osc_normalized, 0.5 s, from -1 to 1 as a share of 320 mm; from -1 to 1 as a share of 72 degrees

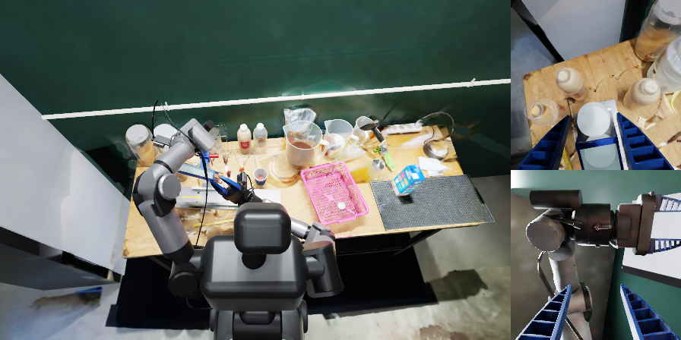R 341 149 391, 25 66 71, 10 71 -70, 55. L 445 365 358, 7 63 -77, 98 -18 -6, 54. Camera -181 -18 1344, 51 1 -86, -1 -100 -2

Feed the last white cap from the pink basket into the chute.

[0.000, 0.000, 0.000, 0.000, 0.000, 0.000, -0.10, -0.020, -0.053, 0.105, 0.001, 0.000, -0.003, -0.17]
